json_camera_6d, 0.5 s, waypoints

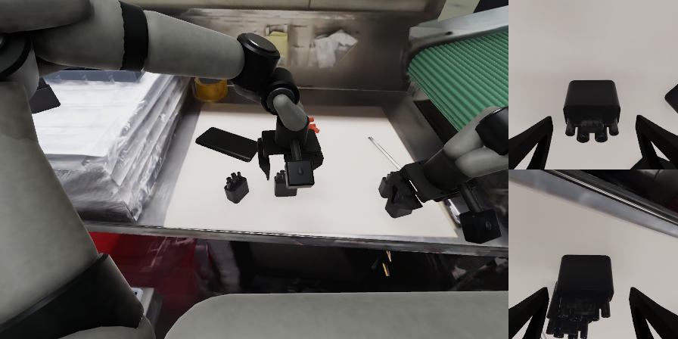R 295 57 482, -7 53 85, -96 21 -21, 67. L 66 9 526, 0 71 71, -100 4 -5, 72. Base. Camera 428, 0 -70 -71
{"right": {"position": [0.295, 0.057, 0.482], "rotation": [0.284, 0.823, -0.492, -0.957, 0.207, -0.206], "gripper": 0.067}, "left": {"position": [0.066, 0.009, 0.526], "rotation": [0.061, 0.708, -0.704, -0.998, 0.041, -0.045], "gripper": 0.072}, "base": [0.000, 0.000, 0.000]}

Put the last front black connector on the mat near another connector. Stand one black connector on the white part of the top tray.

{"right": {"position": [0.296, 0.064, 0.496], "rotation": [0.284, 0.822, -0.494, -0.957, 0.207, -0.205], "gripper": 0.070}, "left": {"position": [0.066, 0.021, 0.538], "rotation": [0.061, 0.707, -0.705, -0.998, 0.040, -0.046], "gripper": 0.072}, "base": [0.000, 0.000, 0.000]}
